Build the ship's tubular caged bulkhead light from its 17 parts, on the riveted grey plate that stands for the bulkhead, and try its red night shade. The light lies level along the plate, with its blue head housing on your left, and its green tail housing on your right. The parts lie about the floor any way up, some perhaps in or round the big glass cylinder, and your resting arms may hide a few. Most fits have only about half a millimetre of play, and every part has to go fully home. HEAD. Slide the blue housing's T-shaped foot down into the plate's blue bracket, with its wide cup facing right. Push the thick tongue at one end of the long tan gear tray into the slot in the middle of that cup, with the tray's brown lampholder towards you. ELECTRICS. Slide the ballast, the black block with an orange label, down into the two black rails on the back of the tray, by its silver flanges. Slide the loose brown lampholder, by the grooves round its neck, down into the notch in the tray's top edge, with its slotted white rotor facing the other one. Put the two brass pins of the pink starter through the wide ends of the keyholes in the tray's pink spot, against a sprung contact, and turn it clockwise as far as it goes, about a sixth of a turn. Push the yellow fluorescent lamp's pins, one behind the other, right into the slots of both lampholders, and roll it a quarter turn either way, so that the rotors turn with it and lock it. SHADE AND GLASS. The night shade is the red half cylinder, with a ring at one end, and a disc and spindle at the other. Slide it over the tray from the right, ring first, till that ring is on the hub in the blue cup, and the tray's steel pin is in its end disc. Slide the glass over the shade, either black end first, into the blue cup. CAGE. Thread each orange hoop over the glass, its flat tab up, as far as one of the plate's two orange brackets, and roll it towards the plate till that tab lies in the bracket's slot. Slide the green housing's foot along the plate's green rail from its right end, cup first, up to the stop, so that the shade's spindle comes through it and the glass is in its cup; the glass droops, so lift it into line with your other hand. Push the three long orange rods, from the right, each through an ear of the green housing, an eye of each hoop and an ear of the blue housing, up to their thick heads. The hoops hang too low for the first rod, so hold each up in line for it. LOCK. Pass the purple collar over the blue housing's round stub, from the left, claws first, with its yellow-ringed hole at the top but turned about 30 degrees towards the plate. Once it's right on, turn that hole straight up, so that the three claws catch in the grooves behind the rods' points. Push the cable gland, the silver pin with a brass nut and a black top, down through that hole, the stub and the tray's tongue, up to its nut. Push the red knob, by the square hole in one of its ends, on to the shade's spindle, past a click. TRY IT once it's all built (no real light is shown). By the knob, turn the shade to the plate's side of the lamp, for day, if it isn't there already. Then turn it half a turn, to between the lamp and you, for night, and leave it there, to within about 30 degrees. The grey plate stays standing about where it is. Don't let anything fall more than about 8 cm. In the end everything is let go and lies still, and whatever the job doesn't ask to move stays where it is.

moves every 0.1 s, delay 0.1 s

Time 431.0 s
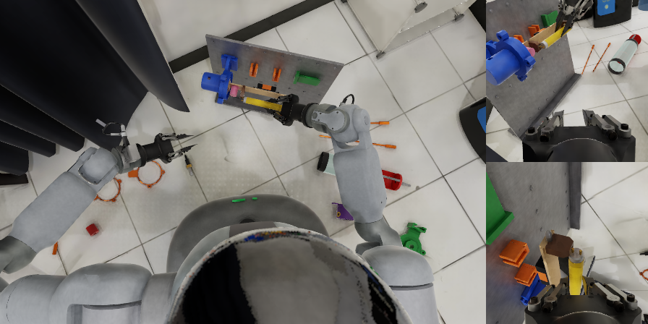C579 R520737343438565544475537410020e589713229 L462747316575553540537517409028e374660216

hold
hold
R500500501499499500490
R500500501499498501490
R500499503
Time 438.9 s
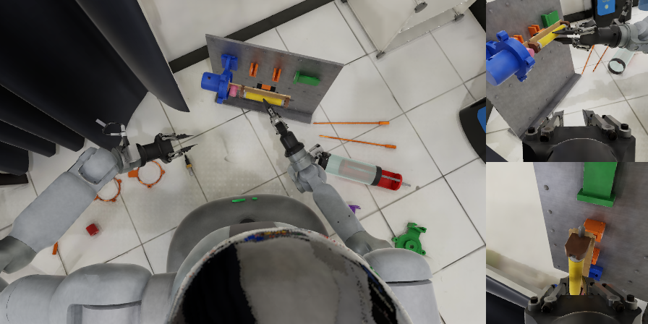C579 R520738347447468579506591541020e591712219 L462747316575553540537517409028e374660216

R501503499
R501503499
R501503499
R501503500
R501502500
R501502500
R501502500
R501502500
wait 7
R500502500500500499516
R500502500500500499516
R500501500500500500514
R499496499
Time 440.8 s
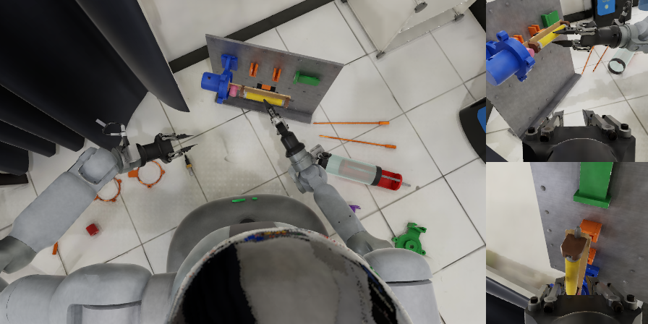C579 R521740347447470579508591540033e592712219 L462747316575553540537517409028e374660216

R498495500
R498495500
R498495501
R506500488
R515505475
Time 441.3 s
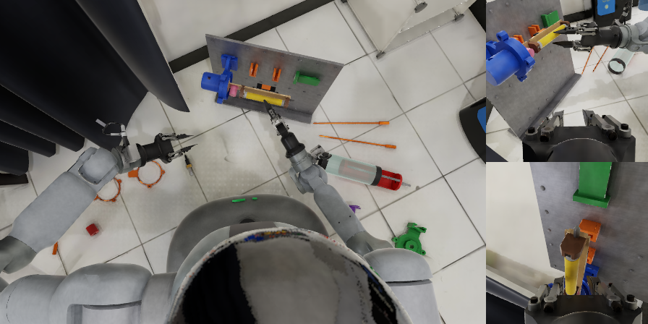C579 R521740346447469579507591541035e593711218 L462747316575553540537517409028e374660216

R530517463500498496500
R539520458500496492500
R550524463501491483540
R555525469502486476540
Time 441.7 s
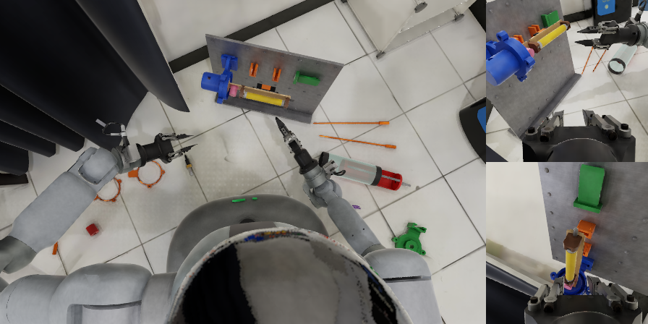C579 R533746331440472575511590542041e602706212 L462747316575553540537517409028e374660216

R563525478502484471540
R562527479502483469521
R561525480502483468509e544461515
R559525481502482469500e538462515
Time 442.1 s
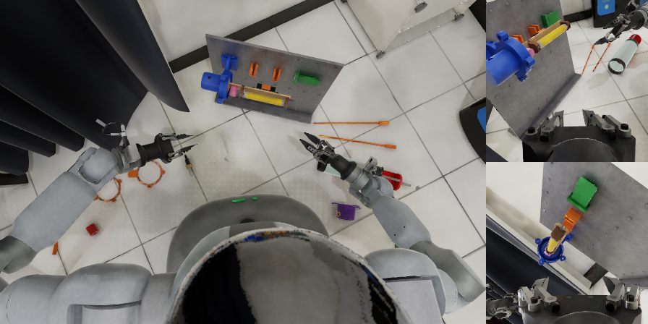C579 R556756321418499557535578552085e623691216 L462747316575553540537517409028e374660216

R560523483502483470500
R561523484502483469500
R559524481501482469500
R559523481501483469500
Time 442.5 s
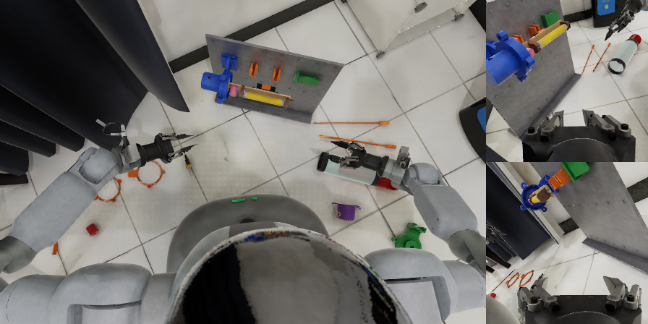C579 R579766314413535535550557566085e636676223 L462747316575553540537517409028e374660216

R559523480501483469500
R558522479501482470500
R558521480501482470500
R558522479500483470500
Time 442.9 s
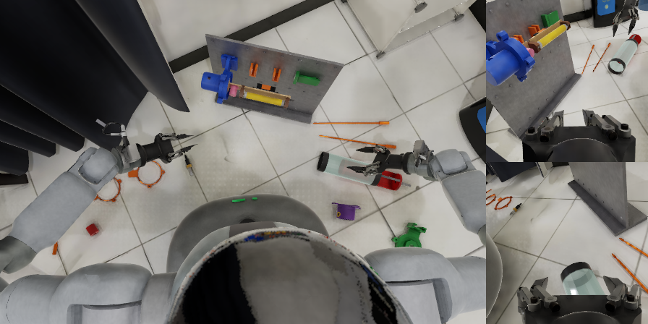C579 R603777307431570517551531580085e643663228 L462747316575553540537517409028e374660216

R556521478499483471500
R556521478499483471500
R551519480499486473500
R545517481499487476500
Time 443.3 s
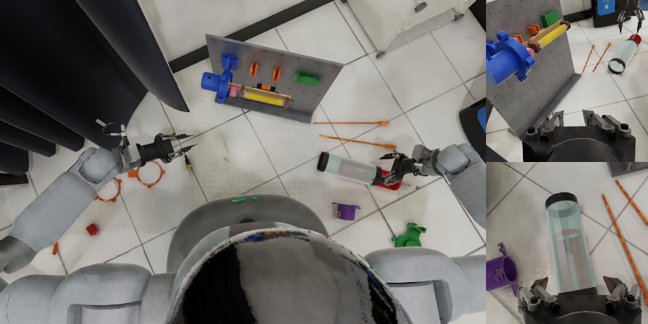C579 R627787299466594505539510592085e646655229 L462747316575553540537517409028e374660216

R533513485499489482500e500499497
R524510489499493487500e499502496
R510505497500497494500
hold
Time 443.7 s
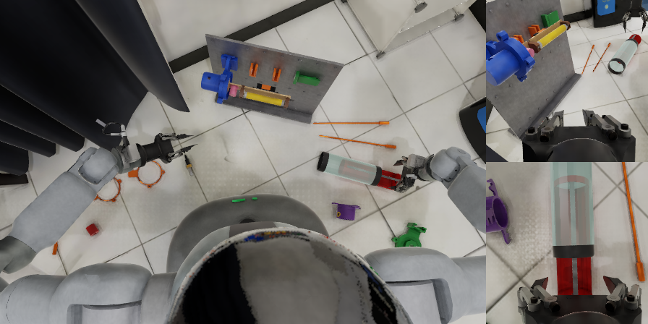C579 R640792294489599501528502596085e647653229 L462747316575553540537517409028e374660216

hold
hold
R497514500
R496526501
R494534500
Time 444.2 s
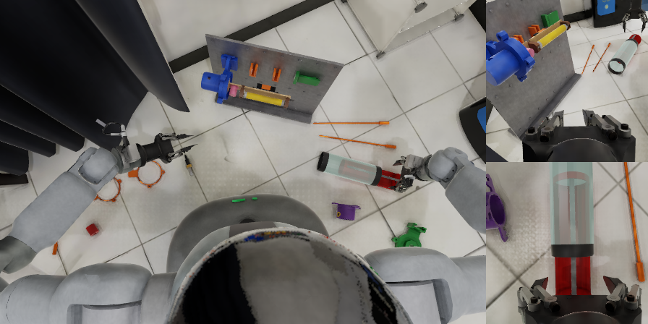C579 R640797294490600501527501596085e645658229 L462747316575553540537517409028e374660216

R494536500
R495530499
R496523500
R499515501
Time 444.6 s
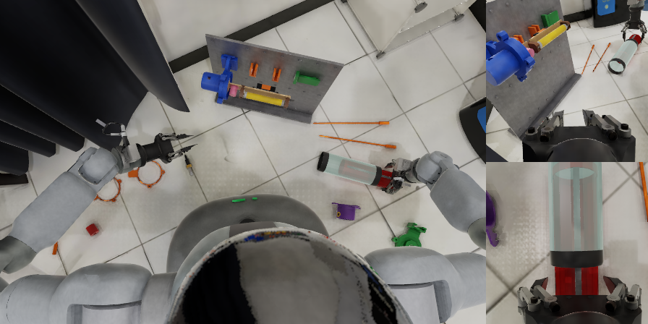C579 R638808294490599501527502596085e641668230 L462747316575553540537517409028e374660216

R499511501
R500506501500500500460
R500502501500500500460
R500500501500500500460
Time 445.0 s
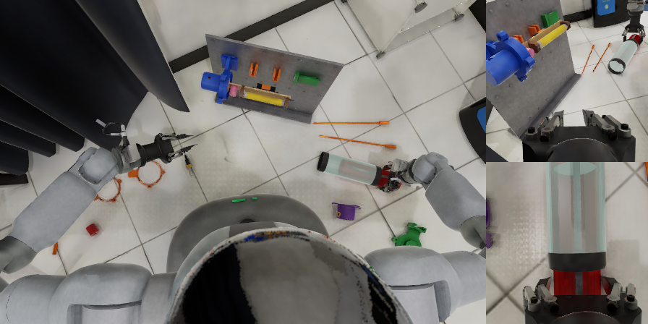C579 R638811294490599501527502596069e639671231 L462747316575553540537517409028e374660216

R500500500500500500460
R500500500500500500460
R500500500500500500460
hold
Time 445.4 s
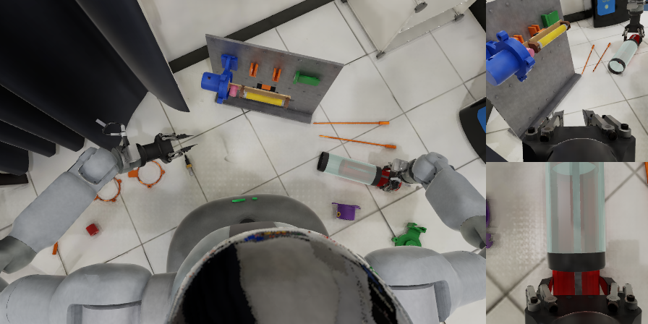C579 R638811294490599501527502596069e639671231 L462747316575553540537517409028e374660216

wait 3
R504500499
R508499498
R516499496
R522499493
R529499491
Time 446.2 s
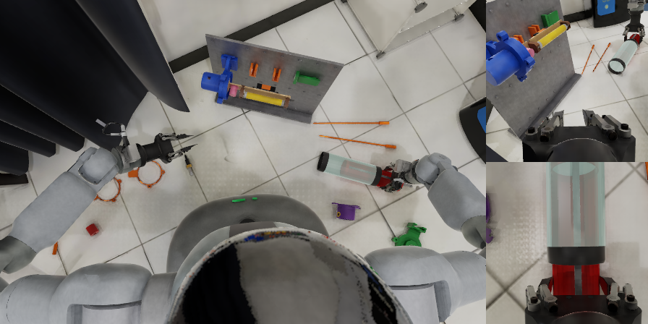C579 R641811293489599501527502596069e639671231 L462747316575553540537517409028e374660216

R532499490
R535499490
R536499490
R536499490
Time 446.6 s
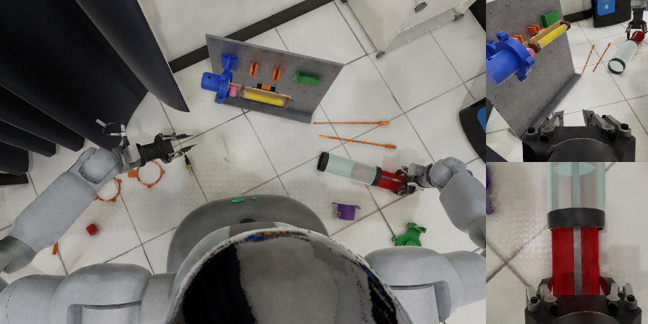C579 R654811289489599501527502596069e640671231 L462747316575553540537517409028e374660216

R534499490
R532499490
R531500490
R528500492
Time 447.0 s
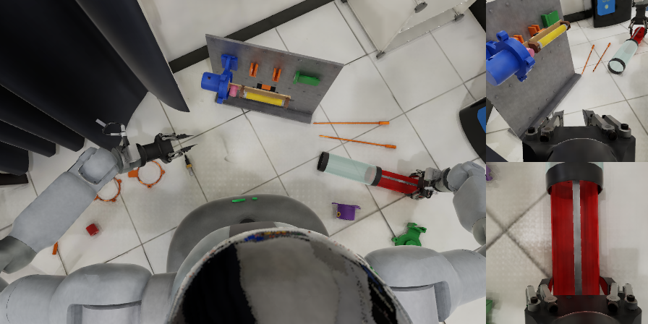C579 R665811287489599501527502596069e639671232 L462747316575553540537517409028e374660216

R524500492
R518500494
R514500495
R507501498
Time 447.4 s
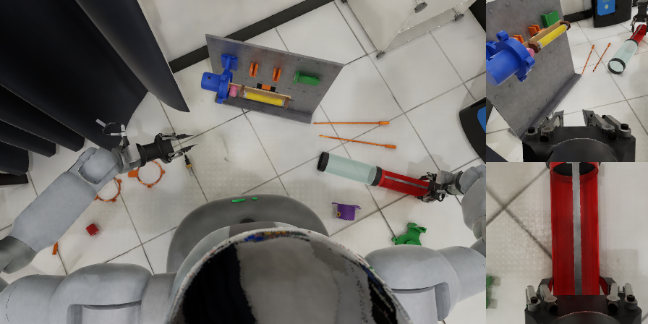C579 R674811284490599501527502596069e638673235 L462747316575553540537517409028e374660216

R502501499
hold
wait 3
R504486499
R507472498
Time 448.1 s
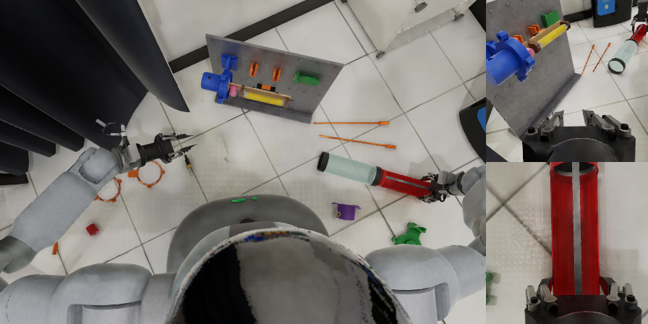C579 R674810284489599501527502596069e638673235 L462747316575553540537517409028e374660216

R514458504498497499490
R516452509495495498490
R515451520492492497490
R514452527490489497490
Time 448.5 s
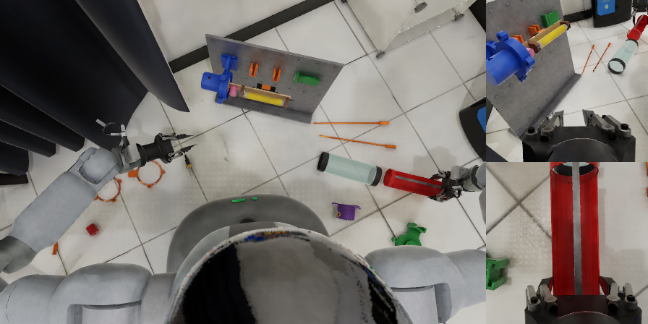C579 R678795284491599493522509597069e643663234 L462747316575553540537517409028e374660216

R512450535487486497490
R511448536484484496490
R504448544485482496490
R500450544485481496490
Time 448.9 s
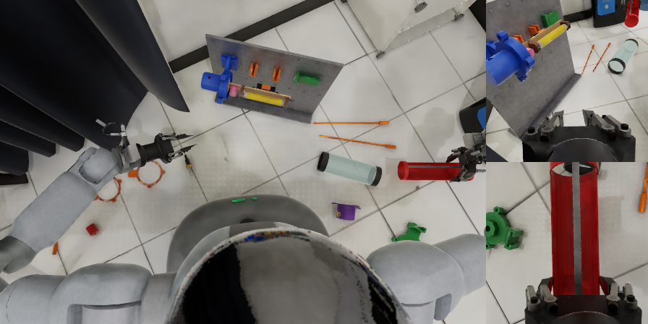C579 R683773297502596471502529596069e640661248 L462747316575553540537517409028e374660216

R495451545486481496490
R491453546487481495490
R487454545489481494490
R488448540488480492490e485444552
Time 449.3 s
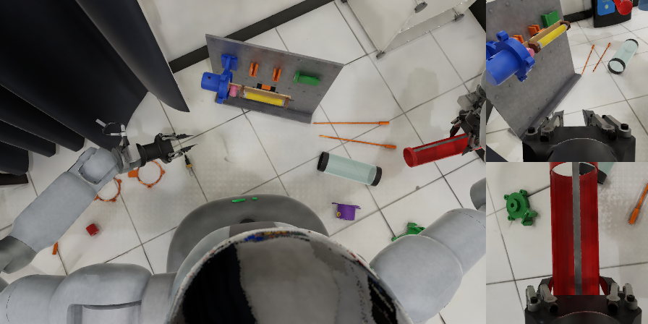C579 R678753318518589457478546586069e633654270 L462747316575553540537517409028e374660216

R479447541491481492490e487441541
R469448543495483493490e487442533
R456459537503489496490e497451512
R449474527508496499490
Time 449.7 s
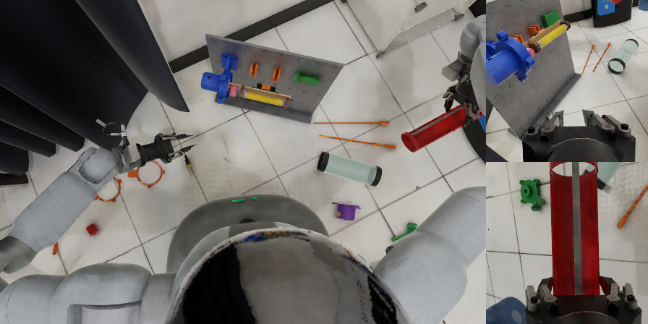C579 R666736333531586458467551580069e630637280 L462747316575553540537517409028e374660216

R441488516514504503490
R435493515519508506490
R433500508522512508490
R432505503523516509490
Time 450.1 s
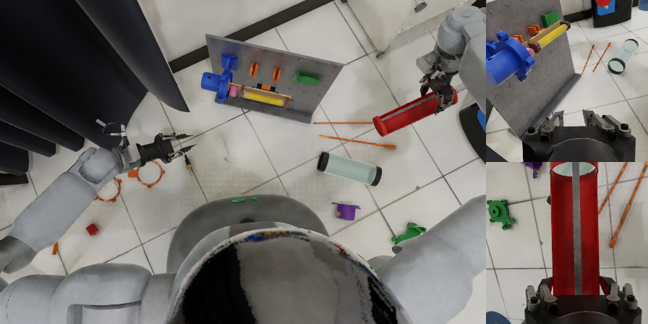C579 R638731341523595481475525593069e637629271 L462747316575553540537517409028e374660216

R432509496522518511490
R431511494523519512490
R433515489521519511490
R433515487519519511490
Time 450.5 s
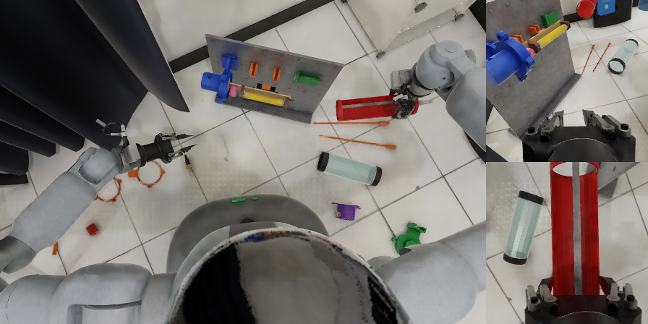C579 R614736340507600506499494600069e643629259 L462747316575553540537517409028e374660216

R438512490515515509490
R444510493510511507490
R456506500505505504490
R471506500502503499490e474443553
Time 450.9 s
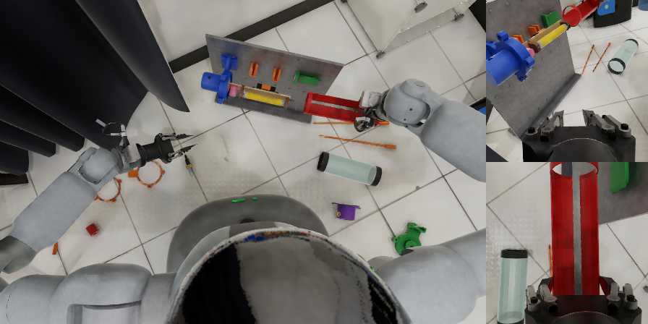C579 R589739338494597525521477595069e644628256 L462747316575553540537517409028e374660216

R490507494499501496490e480462535
R502505493498498496490
R502502498
R500499501
